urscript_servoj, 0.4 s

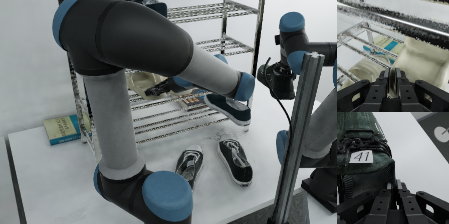R joints -202 -123 139 -134 -108 2, 340 -377 274, 30 -47 -83, -53 -81 26, 5. L joints -242 -97 128 -107 -31 -106, 469 147 258, 70 51 -50, 58 -81 -1, 8. Camera -544 555 787, 79 -37 -49, -42 -91 0
servoj([-3.5335, -2.1457, 2.4268, -2.3455, -1.8920, 0.0428]) # right
rq_move(239) # right
servoj([-4.2306, -1.6870, 2.2298, -1.8630, -0.5404, -1.8486]) # left
rq_move(231) # left

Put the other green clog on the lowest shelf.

rq_move(255) # right
servoj([-4.2411, -1.7245, 2.2220, -1.8180, -0.5539, -1.8455]) # left
rq_move(255) # left
